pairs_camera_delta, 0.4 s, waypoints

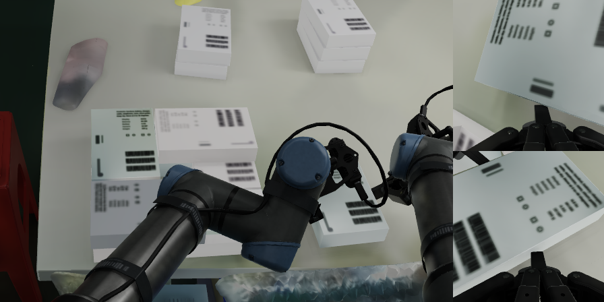R 293 81 1211, -64 41 64, 31 -63 71, 0. L 141 85 1177, 11 23 97, 41 88 -25, 1. Camera 924, 11 -72 -69

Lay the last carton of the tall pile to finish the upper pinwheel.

R: position x=-27 y=-9 z=-13 rotation rx=+0.2 ry=-0.4 rz=-0.1 | L: position x=-18 y=-9 z=-13 rotation rx=+0.3 ry=+0.6 rz=-0.1 grip=-1
